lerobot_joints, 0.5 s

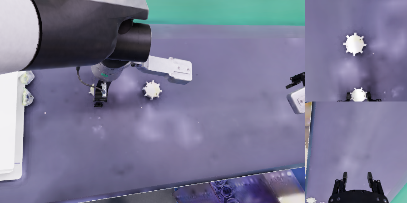R joints 120 89 -134 -118 -4 12 75, 286 -369 100, 0 0 -100, 95 30 0, 50. L joints -98 19 131 -94 -57 45 -29, 362 82 13, 0 0 -100, -99 14 0, 40. Camera 166 185 697, 21 -30 -93, -15 -95 28
{"right_j1.pos": 119.7, "right_j2.pos": 89.3, "right_j3.pos": -134.4, "right_j4.pos": -118.5, "right_j5.pos": -3.8, "right_j6.pos": 12.4, "right_j7.pos": 75.3, "right_grip.pos": 72, "left_j1.pos": -98.0, "left_j2.pos": 18.5, "left_j3.pos": 130.7, "left_j4.pos": -94.2, "left_j5.pos": -56.8, "left_j6.pos": 45.5, "left_j7.pos": -29.3, "left_grip.pos": 57}

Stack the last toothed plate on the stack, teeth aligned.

{"right_j1.pos": 119.7, "right_j2.pos": 89.3, "right_j3.pos": -134.4, "right_j4.pos": -118.5, "right_j5.pos": -3.8, "right_j6.pos": 12.4, "right_j7.pos": 75.3, "right_grip.pos": 70, "left_j1.pos": -95.9, "left_j2.pos": 14.6, "left_j3.pos": 122.2, "left_j4.pos": -92.7, "left_j5.pos": -66.9, "left_j6.pos": 56.8, "left_j7.pos": -22.8, "left_grip.pos": 47}
